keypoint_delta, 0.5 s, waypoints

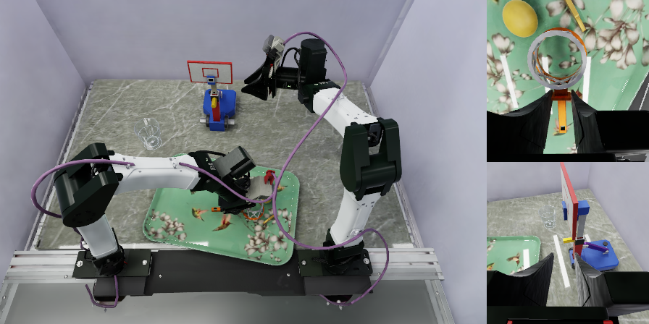R 18 604 635, -97 11 23, 23 -1 97, 30. L -6 819 348, 47 88 -1, 4 -3 -100, 26. Camera 878, 1 85 53, 100 -1 0

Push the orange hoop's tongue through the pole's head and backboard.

R500500500499500496501500505 L503487502507496519508494490
